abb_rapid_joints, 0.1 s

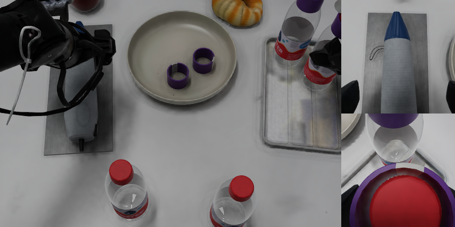R joints -2 116 -88 37 48 -71, 485 -237 119, 38 43 -82, 73 -68 -2, 77. L joints -27 103 -67 29 38 -58, 405 189 110, 47 9 -88, 24 -97 2, 87. Camera 30 -34 688, 45 7 -89, 16 -99 0
T_ROB_R: MoveAbsJ [-2.2,116.2,-88.2,37.1,48.3,-71.1], vmax, fine, tool0;
T_ROB_R: g_MoveTo 77.4;
T_ROB_L: MoveAbsJ [-26.7,102.6,-67.4,29.3,37.6,-58.3], vmax, fine, tool0;
T_ROB_L: g_MoveTo 87.2;

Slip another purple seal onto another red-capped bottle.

T_ROB_R: MoveAbsJ [-3.8,112.0,-88.1,35.2,51.8,-68.4], vmax, fine, tool0;
T_ROB_R: g_MoveTo 78.2;
T_ROB_L: MoveAbsJ [-26.8,102.3,-68.8,27.9,41.3,-55.0], vmax, fine, tool0;
T_ROB_L: g_MoveTo 88.0;
